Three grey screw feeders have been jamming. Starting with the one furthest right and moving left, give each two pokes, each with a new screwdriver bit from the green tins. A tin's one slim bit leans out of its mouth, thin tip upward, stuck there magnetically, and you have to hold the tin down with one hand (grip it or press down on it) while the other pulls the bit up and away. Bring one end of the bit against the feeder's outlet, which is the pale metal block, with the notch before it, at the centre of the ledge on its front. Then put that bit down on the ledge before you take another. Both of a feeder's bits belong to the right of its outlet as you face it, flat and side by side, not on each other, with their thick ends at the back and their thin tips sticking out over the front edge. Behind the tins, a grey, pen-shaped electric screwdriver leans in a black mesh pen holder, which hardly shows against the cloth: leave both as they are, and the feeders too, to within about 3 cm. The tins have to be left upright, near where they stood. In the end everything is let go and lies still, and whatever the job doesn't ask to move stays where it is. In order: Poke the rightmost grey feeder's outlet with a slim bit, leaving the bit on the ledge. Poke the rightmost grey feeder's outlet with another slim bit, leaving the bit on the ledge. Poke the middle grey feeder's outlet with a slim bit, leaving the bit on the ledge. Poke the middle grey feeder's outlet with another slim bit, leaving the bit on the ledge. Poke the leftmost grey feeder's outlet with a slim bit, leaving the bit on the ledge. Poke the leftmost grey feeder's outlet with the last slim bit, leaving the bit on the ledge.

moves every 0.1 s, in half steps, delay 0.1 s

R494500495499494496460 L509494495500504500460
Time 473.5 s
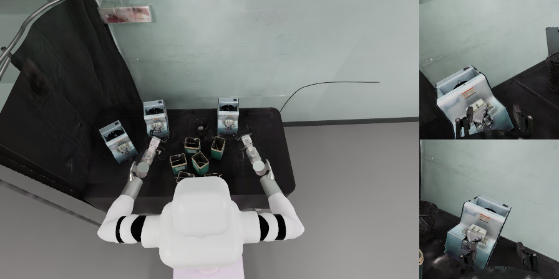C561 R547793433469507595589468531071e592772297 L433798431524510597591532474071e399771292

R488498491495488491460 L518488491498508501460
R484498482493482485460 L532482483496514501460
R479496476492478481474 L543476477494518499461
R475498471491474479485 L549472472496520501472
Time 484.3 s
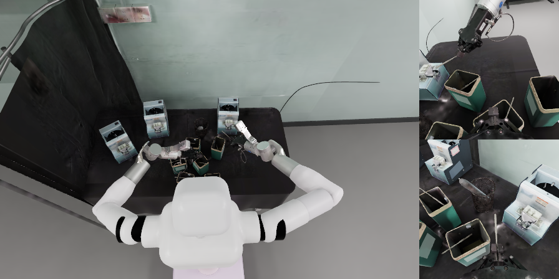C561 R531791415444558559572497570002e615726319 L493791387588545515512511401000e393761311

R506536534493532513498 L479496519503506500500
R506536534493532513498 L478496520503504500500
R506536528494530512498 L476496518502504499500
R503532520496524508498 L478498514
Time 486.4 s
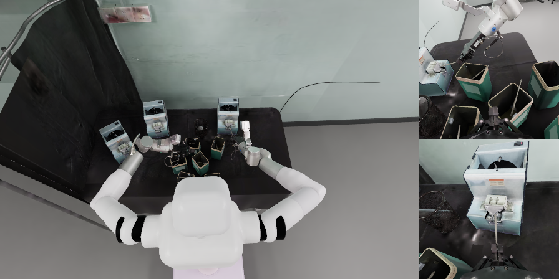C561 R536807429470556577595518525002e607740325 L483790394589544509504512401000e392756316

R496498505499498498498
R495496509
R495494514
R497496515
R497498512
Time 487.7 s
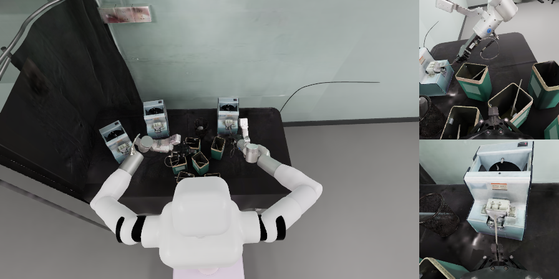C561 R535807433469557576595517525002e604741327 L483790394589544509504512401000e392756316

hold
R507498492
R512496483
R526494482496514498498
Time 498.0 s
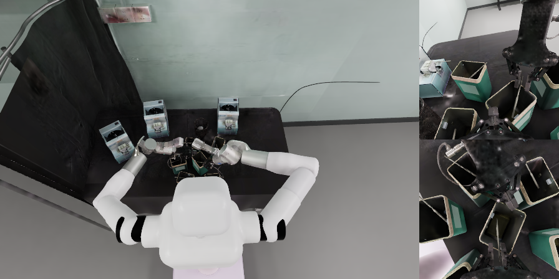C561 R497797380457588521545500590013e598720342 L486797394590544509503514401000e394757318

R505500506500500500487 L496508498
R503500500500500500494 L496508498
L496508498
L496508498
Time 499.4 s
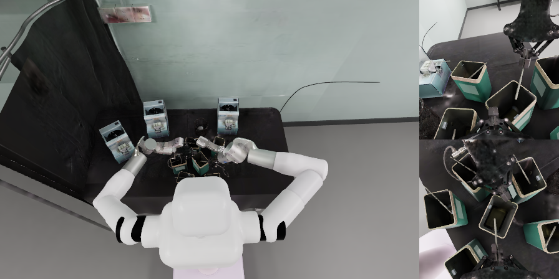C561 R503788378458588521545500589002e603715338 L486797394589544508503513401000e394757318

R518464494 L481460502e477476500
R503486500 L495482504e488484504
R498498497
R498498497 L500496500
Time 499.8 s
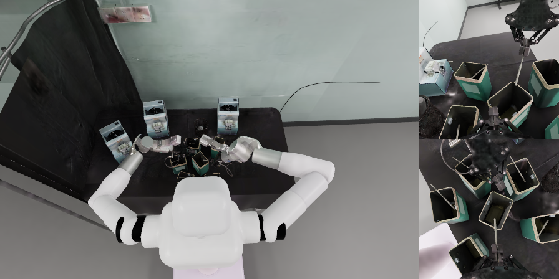C561 R506783377458588521545500589002e606711335 L483792394589545509503513401000e390754318

R498498497 L500494500
L500496500
hold
hold
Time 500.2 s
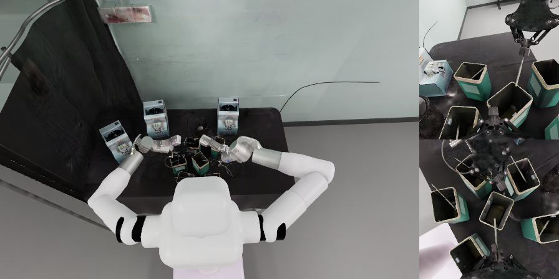C561 R506782376457588521545500589002e606711335 L483792393589545509503513401000e390754317

hold
R502498509501504502498 L504496502496494498514
R504498518502506503498 L510494503491488495514
R508498529504510505498 L513498500487482493511
R513500540506514505498 L514502502482476494500
R516500546508516507498 L516502501478472492500
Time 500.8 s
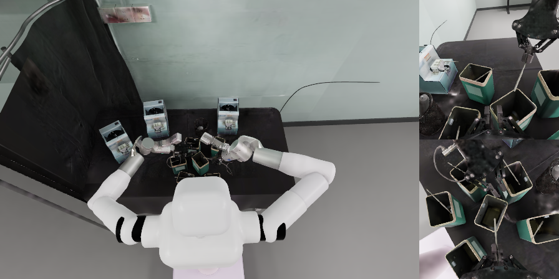C561 R506782379457587524548499588002e607711334 L485790395590542514512508401013e390754316

R517500545505516506498 L518502501478470492500
R518502546506516505498e505500494 L520504500478470492500
R518504546508516507498 L522502498477472490500
R522508544506516505498 L524500499477470490500
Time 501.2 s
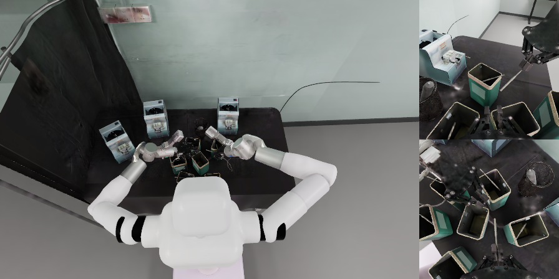C561 R509781389456583535558497581002e608712332 L489790397587540530537489408013e390758310

R522510544506516505498 L528496501479470489500
R519510541506516505498 L530496499479472489500
R522512541506516505498 L528498501479472489500
R523512540506516508498 L529500498479470489500
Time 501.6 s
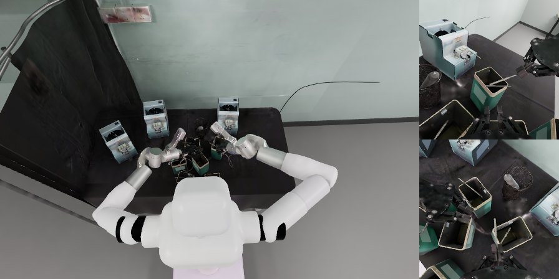C561 R513782397457579543566496575002e609714332 L493789398582540541553474420013e393763306

R523514540506516508498 L529502498477470487500
R524514537506516505498 L529502495477472487500
R524514537506516505498 L526502498479470489500
R525516536506516505498 L528502496479470489500
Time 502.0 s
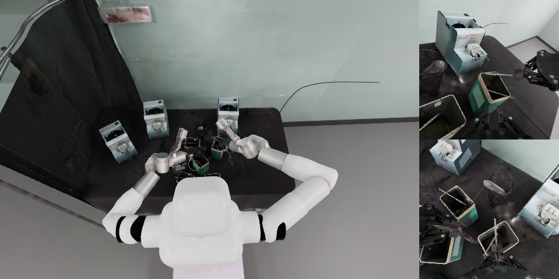C561 R517783406458574553575496566002e610716330 L498790400573542555569456442013e403772300

R527516535505518504498 L528502496477470487500
R525518532504516505498 L528498496477470487500
R522518531504516505498 L526496495479470489500
R523520530505516504498 L527496492479470489500
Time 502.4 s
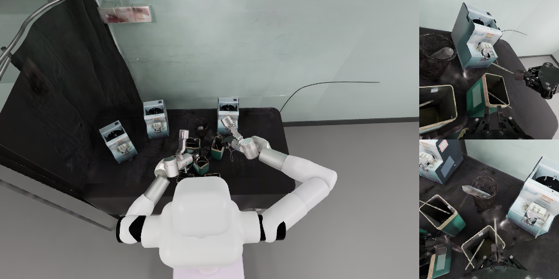C561 R522786413462570560583496556002e610718330 L502790401561547564576444467013e417779294

R521520527504514505498 L527496492477470490500
R522522526502514503498 L525494493477470490500
R521524527502516503498 L525492493476470488500
R520526525504516505498e494526502 L524496492476470488500
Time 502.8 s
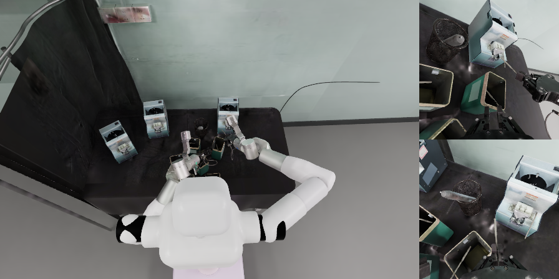C561 R527789419467567567588497547002e609721330 L505790400549555568577437495013e434783291

R521528524504516505498e494528502 L527496492477472490500e548498513
R523530523502516503498 L525500493475472491500e534494527
R520530522504514502498 L523502497476472496500
R510520513502508503498 L520498497488484497500
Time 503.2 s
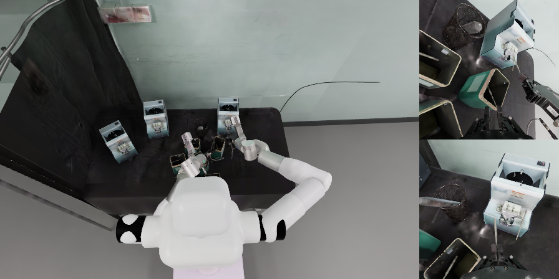C561 R531794425473564572593499536002e608725331 L508791399536565567571434525013e444782292

R509520508501508502498 L520498497489488496500e507496525
R513518513503508500498 L512506499485482497500e500494533
R511520511501508502498 L514502502489484499500
R508514507501506502498 L514500499493492498500
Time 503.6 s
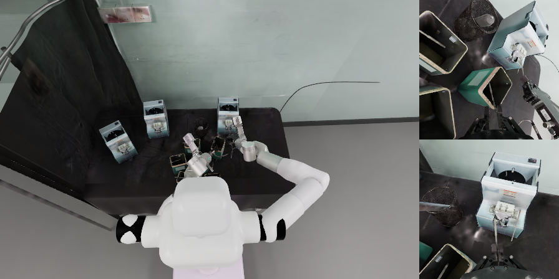C561 R533797427476562575595499531002e607727332 L511791399530571564565436540013e449781297

R506514505501504502498 L512500496493494498500e490496526
R508514507501506502498 L509502495490490497500e483496533
R508514507501506502498 L506502501493490501500
R505514506501506502498 L512502499493490498500
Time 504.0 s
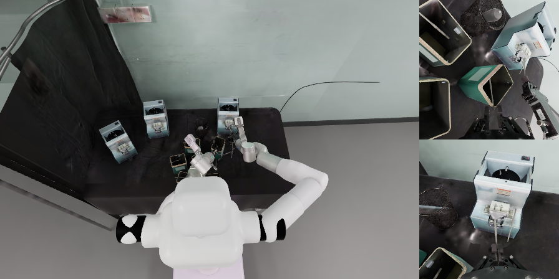C561 R535799429479561576596500527002e606728332 L513791398527574562561437549013e450780301

R508514507503506500498 L513502497493490498500e533494497
R504510505 L509502498494494499500e523496497
R501506502 L505502496
hold
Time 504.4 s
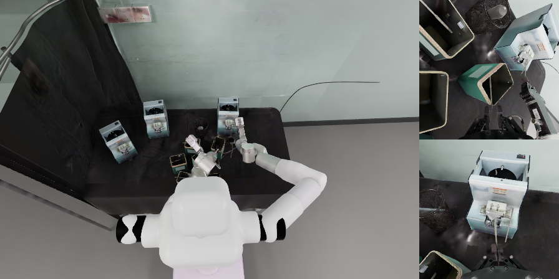C561 R536801430481560578597500524002e605730332 L514792398524576560558439554013e454779301

hold
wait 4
R500504503499500498498
R499506508498498497498
R496506511
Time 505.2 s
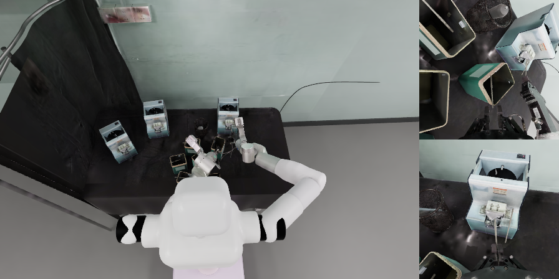C561 R536801430481560578597500524002e605730333 L514792398524576560558439554013e454779301

R497502512
R496502511
R496500508
R496500505
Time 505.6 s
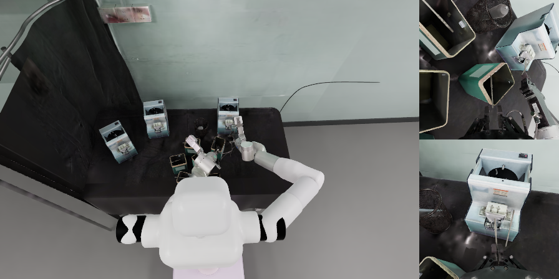C561 R536803432481561577597499525002e603730334 L514792398524576560558439554013e454779301

R498498507
R498498507
R498498507
R498498507
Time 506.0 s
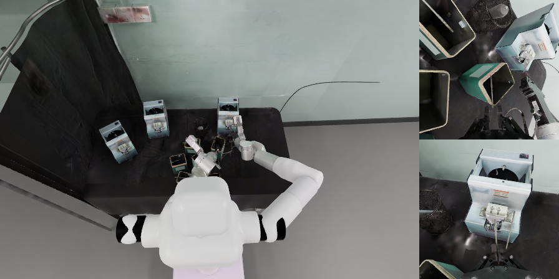C561 R535803433481561577597499525002e603730335 L514792398524576560558439554014e454779301

R496498508
R500500500
R500500500
hold
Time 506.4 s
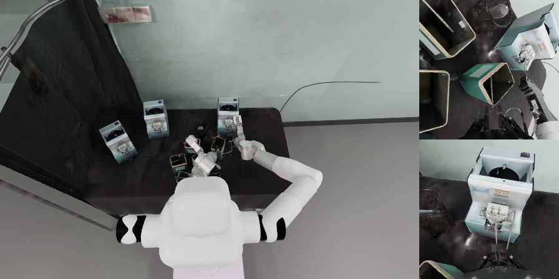C561 R535804434481561577597499525002e602731335 L514792398524576560558439554014e454779301

R500498500
hold
R505494491
R512492483
R535496483506510501498
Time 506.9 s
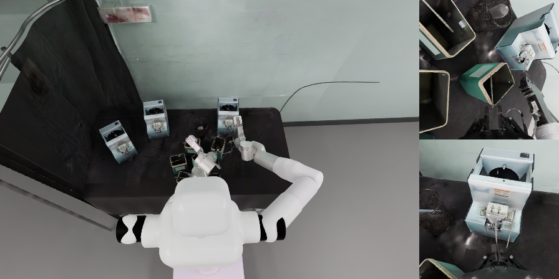C561 R536803433481561577597499525002e603731334 L514792398524576560558439554014e454779301

R550500489511520501498
R536508487507514502498
R518512504507512502498
R514510522511516501498
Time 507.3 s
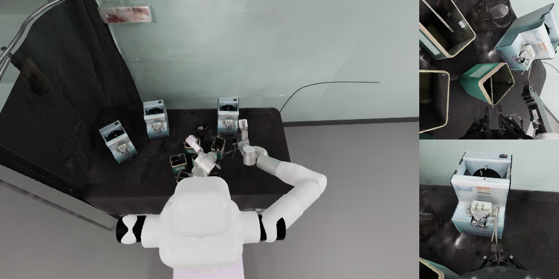C561 R543803431489556582599499514002e605732331 L514792398524576560558439554014e454779301

R509512521511516501498
R501508517506510501498
R495506516
R496502518503504500498
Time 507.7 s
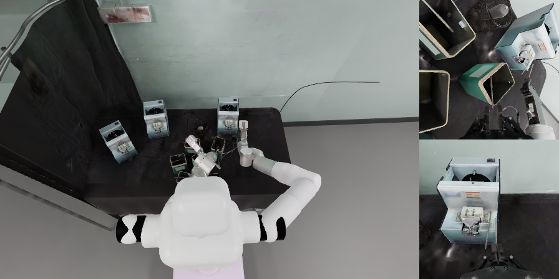C561 R545805435496551586600499505002e602735333 L514792398524576560558439554014e454779301

R498502517
R497504515503502500498
R498502514503504500498
R497502510
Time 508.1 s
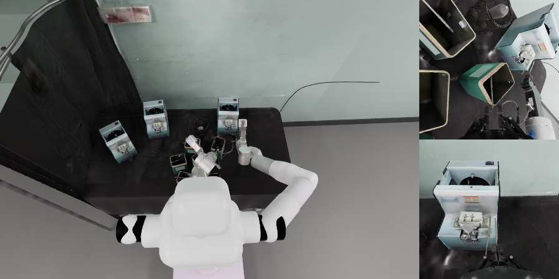C561 R544806438498549587600498503002e600736335 L514792398524576560558439554014e454779301

R498498507
R500498503
hold
hold
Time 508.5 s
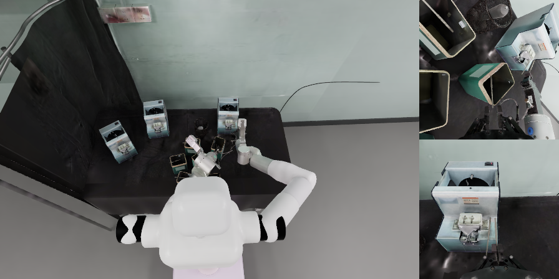C561 R544806439499549587600498502002e599737336 L514792398524576560558439554014e454779301

hold
R495504504502502503498
R494510505
R495512504
R500508503
R501508502
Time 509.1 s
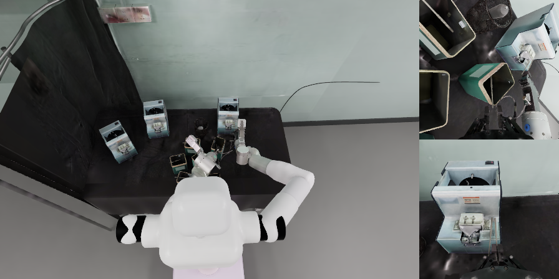C561 R543808440499548588600500501002e597738337 L514792398524576560558439554014e454779301

R500506500501500502514
R500504500501500502507
hold
hold
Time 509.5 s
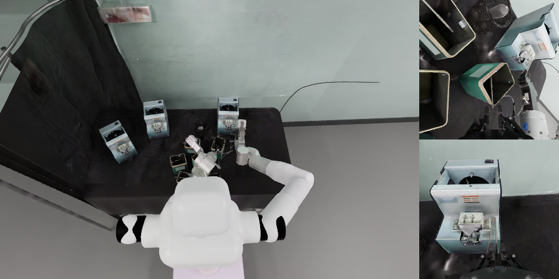C561 R543809440499548588600501501009e597739336 L514792398524576560558439554014e454779301

hold
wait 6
R500490490
R501482482
R501470472502496499500
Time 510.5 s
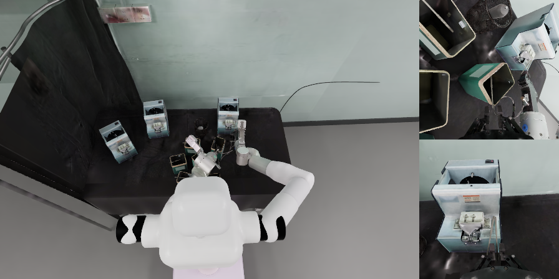C561 R543808439499547588600501501008e598738336 L514792398524576560558439554014e454779301

R500462467502492499500
R495472474502478499492
R491480485503466498492
R495488486503464498500
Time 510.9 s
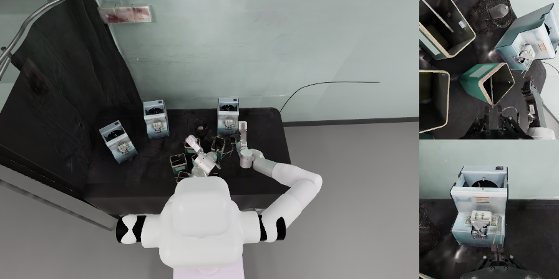C561 R541802434488546588599500514002e604734332 L514792398524576560558439554014e454779301

R493488488503462498500
R491490489503462498500
R494490492503464498500
R493490491502466496500
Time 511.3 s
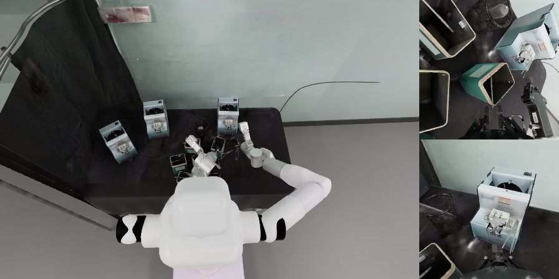C561 R537799431462544582591499542000e609730328 L514792398524576560558439554014e454779301

R493490491502464496500
R490488490503464498500
R491486489503466498500e504498495
R489484486502464496500e502498499
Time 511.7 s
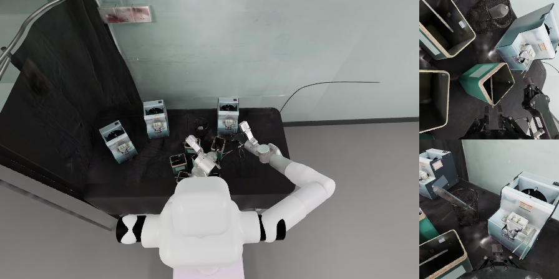C561 R533798428444543570577497563000e610728327 L514792398524576560558439554014e454779301

R491486485502464496500
R489484486502464496500
R483482485502464496500
R485482487502468496500
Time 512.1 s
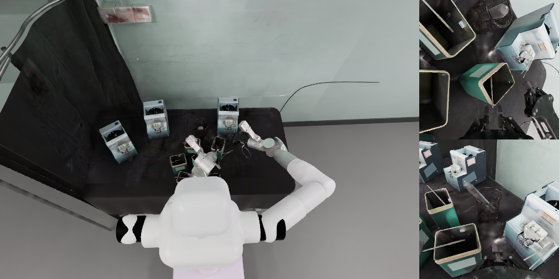C561 R529795422425544550553495585000e610727328 L514792398524576560558439554014e454779301

R487486490502472496500
R491488492503478498500
R495492496502488499500
R496494495500490497500
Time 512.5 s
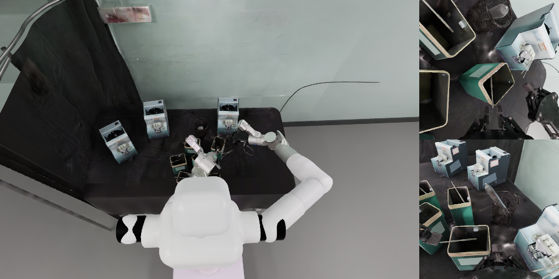C561 R527792420418545535536493593000e607726331 L514792398524576560558439554014e454779301

R494494492500486497500
R492492493502486499500
R492494493502486499500
R495494494500488497500
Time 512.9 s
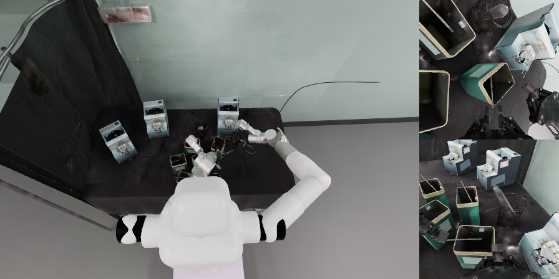C561 R525791418416546527527492596000e606725333 L514792398524576560558439554014e454779301

R497496500
hold
hold
hold
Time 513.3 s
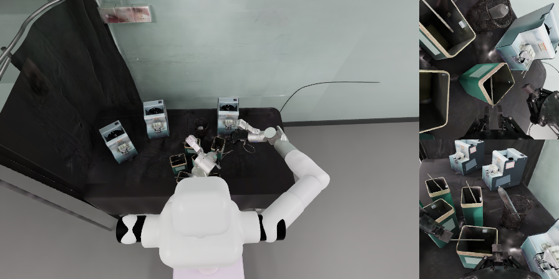C561 R525790417415547524523492597000e605725334 L514792398524576560558439554014e454779301

hold
R498514504 L504506505
R494524505 L507512509
R491528502498498501500 L509514511e473498531
R494522502 L506510508e463496537
R496516501 L499510511
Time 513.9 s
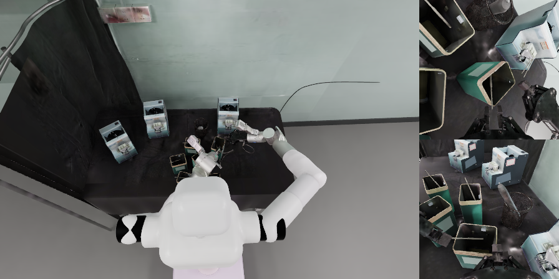C561 R524794418415547523522492597000e603727336 L516794399525577559557439555014e452779304

R494512499 L503510510
R497512500 L505512509e474494528
R497514500 L506512508e467492536
R497514500 L498512514
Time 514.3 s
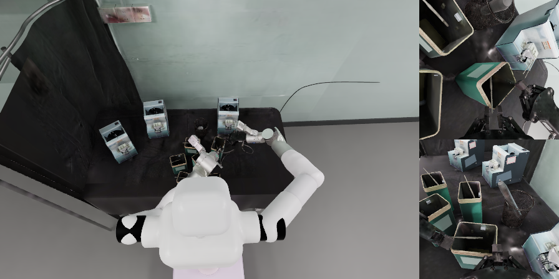C561 R523797419415547523522492597000e601728337 L517796400525577559557439555014e448778308

R496512498 L501508507
R498512494 L500504503e482494516
R499510493 Le482494516
R499510493 L495500504
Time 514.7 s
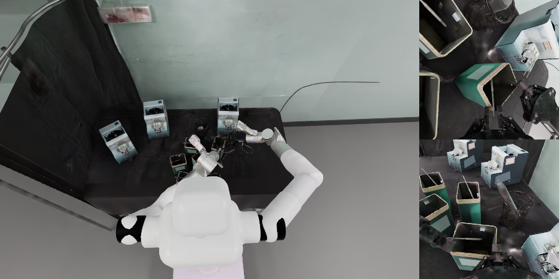C561 R523797419415546524522491597000e601729337 L517797401524576560557439555014e445777312

R499510493
R499510493
R499510493
R499510493
R499510493
R499510493
R499510493
R499510493 L500500500499502498487
R499510493 L500500500500502500487
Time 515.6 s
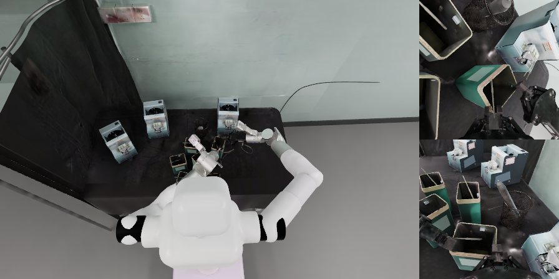C561 R523797419415546524522491597000e601729337 L517797402524576560558439555014e444777313

R499510493 L498498501500500500494
R501512494 L498500501
R501512494
R501510494
R501512494 L500494497
R501512494 L501490494
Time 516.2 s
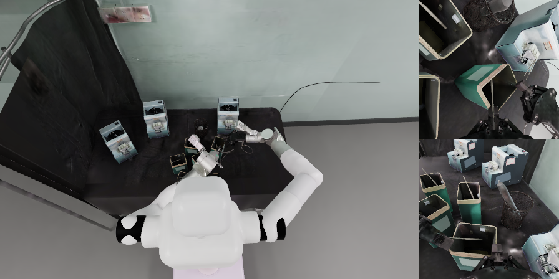C561 R522797419414546523522491597000e601729337 L517797401525577559558439555002e443777313

R502512496 L501480489e482492522
R504512495 L505472484e472488529
R501510494 L505462481
R501510494 L506460478
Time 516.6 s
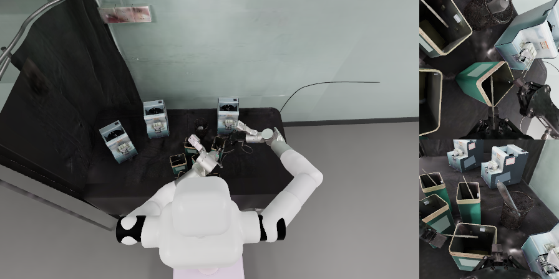C561 R523797419414546524522491597000e601729337 L519794398526577558556439556002e439773319

R501510494 L478460502509500511500e427388615
R510484490 L491450492508502507500
R520458487 L505444471
R516462495 L502458486505502504500e488424547
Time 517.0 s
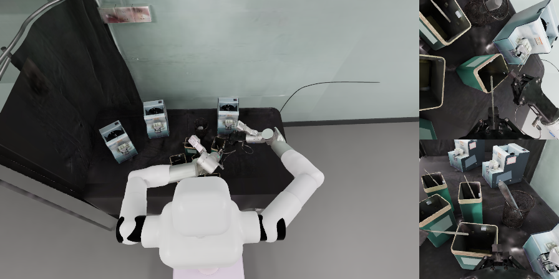C561 R524795418415547523522493597000e602728337 L518786393525578558557440556002e425753341

R506482501 L498484501505502504500
R499496498
hold
hold
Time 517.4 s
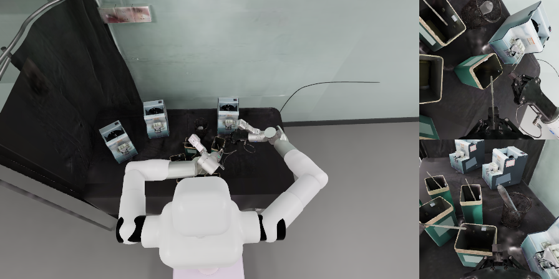C561 R525792418415547523522492597000e604726335 L518782393524577560558439555002e424745346

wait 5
R494498499 L481502512506500501500
R490496500498498501500 L463504521510502503500
R484494502 L442508527513502507500e446476496
R481494505500500503500 L434508529515502509500e440466498
R482494504500500503500 L434506529515500509500
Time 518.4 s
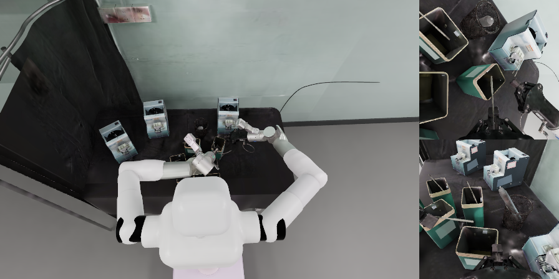C561 R523791418414546522521493597000e603726336 L510783397523573565561437549002e416743345

R480496500497498502500 L434508523513500507500
R477498500 L432508520513502510500
R477496503500498503500 L428510521513502510500e445474482
R484496502 L451506515509502508500e463474491
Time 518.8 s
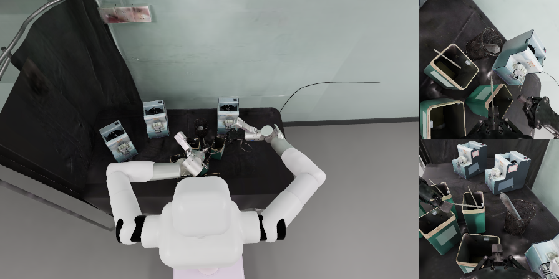C561 R519790418413545521521495598000e602726337 L497784401520567571565436541002e405739341

R484500502500498503500 L445506515507500509500
R478502502497498502500 L438506515511502511500
R474502500 L425510518511500514500
R483502501498498501500 L449506512507500509500
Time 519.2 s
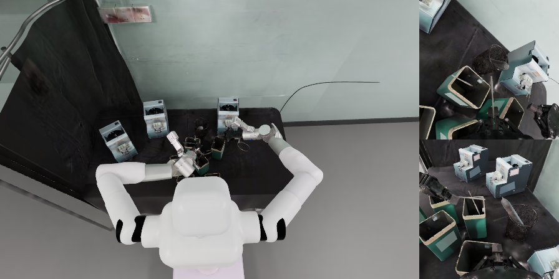C561 R516789418412544519520496598000e600727339 L485786405516563576570439536002e397736338

R481502502498498504500 L447504511507500509500
R476504501 L437506511510502513500
R472504499497498502500 L424508513509500515500
R480504500 L447504511506500511500
